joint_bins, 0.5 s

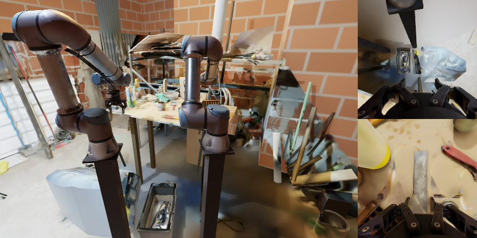R joints 80 -56 95 -129 -89 53, 654 -285 923, -1 0 -100, 89 46 -1, 61. L joints 70 -97 136 -128 -90 -8, 377 311 1002, 0 0 -100, 19 98 0, 87. Camera -806 -23 1443, 92 -9 -39, -10 -100 -1

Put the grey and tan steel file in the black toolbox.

128 128 128 128 128 128 22 128 128 128 128 128 128 252
